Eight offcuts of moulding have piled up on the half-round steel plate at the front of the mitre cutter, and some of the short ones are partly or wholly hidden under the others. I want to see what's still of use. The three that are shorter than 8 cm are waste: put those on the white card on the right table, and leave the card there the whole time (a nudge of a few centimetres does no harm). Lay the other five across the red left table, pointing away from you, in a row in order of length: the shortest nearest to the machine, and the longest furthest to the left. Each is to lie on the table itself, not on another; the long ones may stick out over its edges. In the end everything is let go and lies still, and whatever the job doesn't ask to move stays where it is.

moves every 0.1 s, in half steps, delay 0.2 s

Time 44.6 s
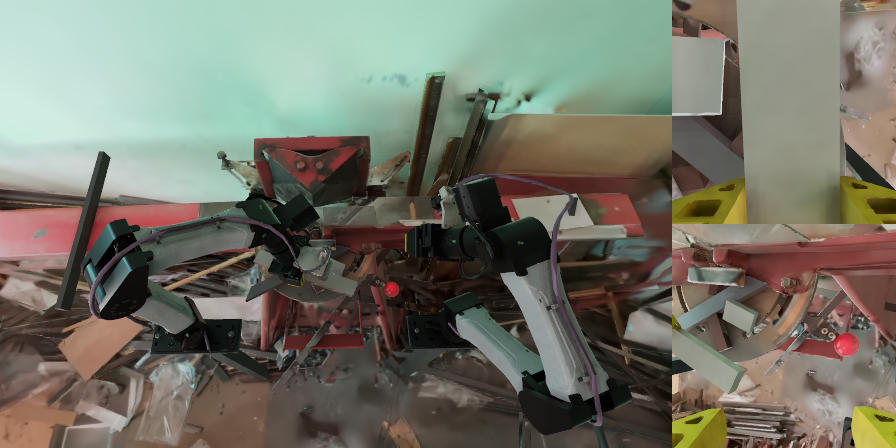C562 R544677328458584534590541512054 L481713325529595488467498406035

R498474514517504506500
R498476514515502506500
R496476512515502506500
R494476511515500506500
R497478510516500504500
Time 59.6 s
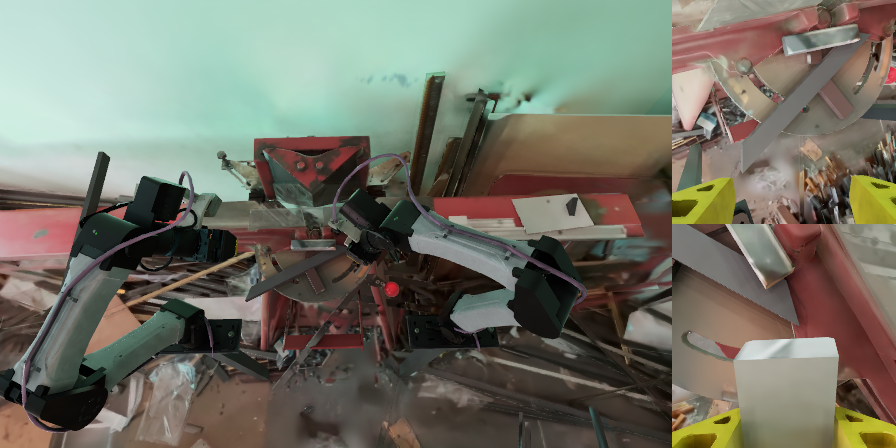C562 R516706341476593528555489583033 L444678327543585530590464474051

R575516500491504493490 L526510516500516514500
R590516506491508495490 L537512513500524516500
R566514501491504495490 L525508511500518512500
R563516498491502495490 L522512513502518514500
R567518499488502496490 L525510511502522514500
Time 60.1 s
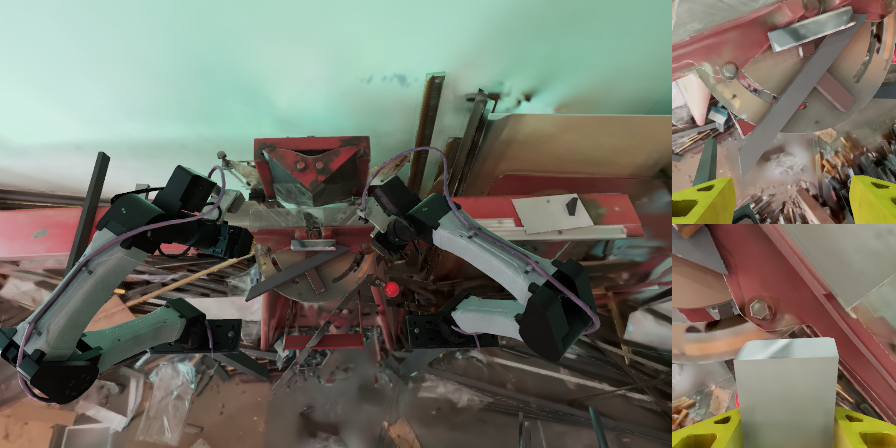C562 R532705345480594529564490576033 L451680329539589522588470464051

R584516505490508497490 L533510510504528517500
R561514498490504497490 L523510509502522514500
R555516495490500497490 L521514509504522515494
R561518498488502498490 L521512509504524517494
R580516507490510499490 L531514510504530519500
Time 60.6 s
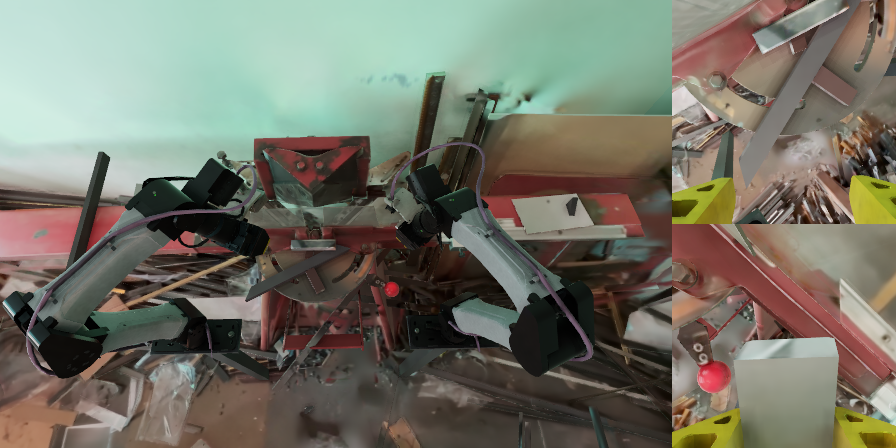C562 R546704349485595529571490569033 L457682331534593516585477452048

R556514501490504499490 L521512511502524514500
R550514501492500501490 L519514509504524515500
R556512505490502503490 L519514509506526517500
R573510514492510503490 L527516510506532519500
R549508511494504503490 L519516509504524515500
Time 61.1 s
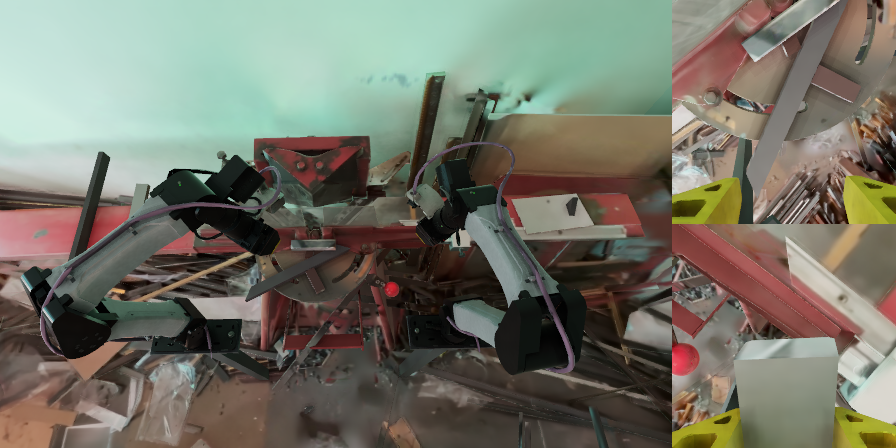C562 R561705351489596527580492560033 L463684333529595513578485439045

R547506512496500503490 L517518508506524515500
R554506515494502503490 L517516508506526517500
R572506522494510503490 L527520510508532519500
R550506515496504503490 L517518510506524517500
R547506514495504505490 L515520508506524515495
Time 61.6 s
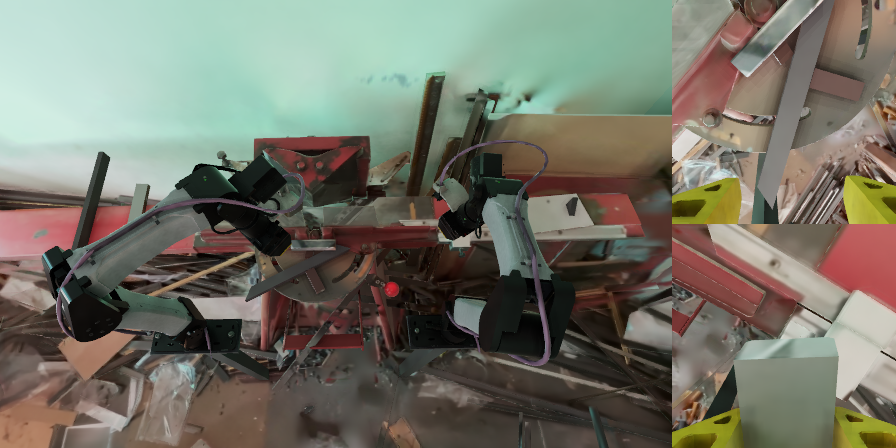C562 R574706354493596526586493551033 L468686335524596512569492428045

R554506517495506505490 L515518510508526515495
R571506524495512505490 L525522511510532517500
R550508517495506505490 L519520511506526515500
R548510517497504506490 L517522510508526515500
R556510520497506506490 L517522512510526515500
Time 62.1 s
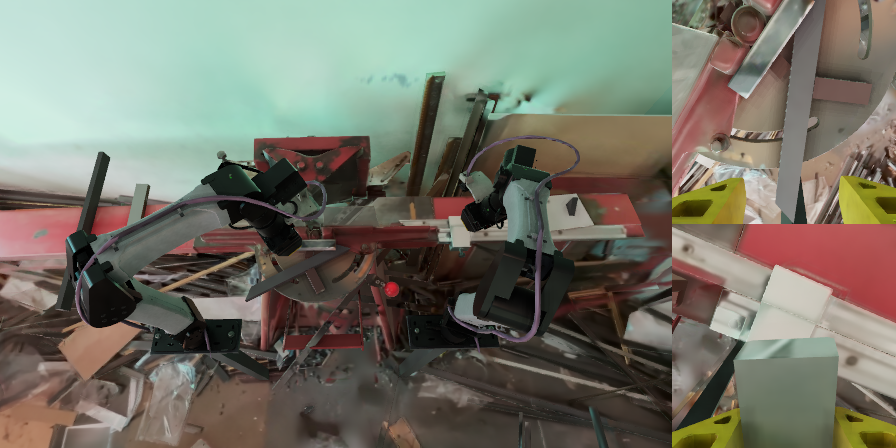C562 R590706358496597523592494539033 L474690337517598512556500417041

R573510524497512506490 L522526513510532517500
R554510519497508506490 L515524512508524515500
R552510519497508506490 L512526514508524515500
R558512520497508506490 L512528514510528515500
R573514524497514506490 L518534515512532516500
